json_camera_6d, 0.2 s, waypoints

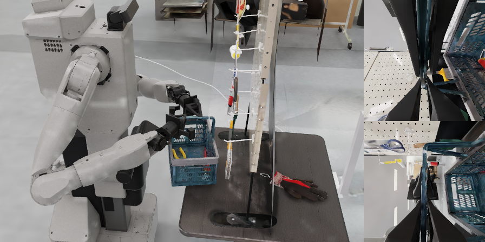R 10 -15 1746, 54 -46 70, 0 84 55, 12. L 76 -18 1750, 46 54 -71, -3 80 59, 12. Camera 1299, 0 -83 -56
{"right": {"position": [0.010, -0.015, 1.746], "rotation": [0.839, 0.299, -0.455, -0.003, 0.838, 0.546], "gripper": 0.012}, "left": {"position": [0.076, -0.018, 1.750], "rotation": [-0.888, 0.253, -0.383, -0.027, 0.804, 0.594], "gripper": 0.012}}

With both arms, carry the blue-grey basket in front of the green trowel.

{"right": {"position": [0.007, -0.023, 1.742], "rotation": [0.842, 0.299, -0.449, 0.007, 0.826, 0.564], "gripper": 0.000}, "left": {"position": [0.075, -0.025, 1.743], "rotation": [-0.892, 0.256, -0.372, -0.001, 0.822, 0.570], "gripper": 0.000}}
